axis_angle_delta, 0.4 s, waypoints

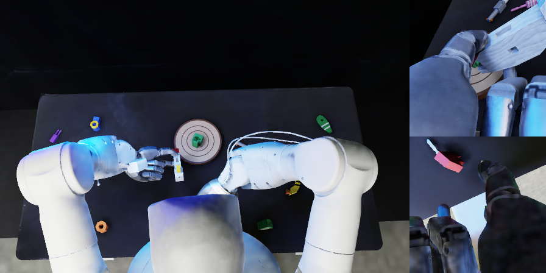R 257 -39 87, -5 0 -100, 37 -93 -2, 57, tips -53 -61 203, -52 -130 203, -26 -75 100, -5 -78 94, 13 -85 83. L 425 91 116, 12 -99 -10, -36 5 -93, 33, tips -44 76 196, -46 121 198, -25 77 99, -4 79 94, 15 84 84. Camera 67 -8 1231, 36 0 -93, -1 -100 -1

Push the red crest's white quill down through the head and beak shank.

right position: 0.0 -0.1 -1.4; rotation: -0.36 -0.36 0.86 1.6; gripper: 6.0; thumb: 0.0 -0.1 0.0; index: 0.0 0.0 0.0
left position: 0.0 0.0 -0.2; rotation: -0.17 0.38 0.91 0.9; gripper: 0.0; thumb: 0.0 0.0 0.0; index: 0.0 0.0 0.0
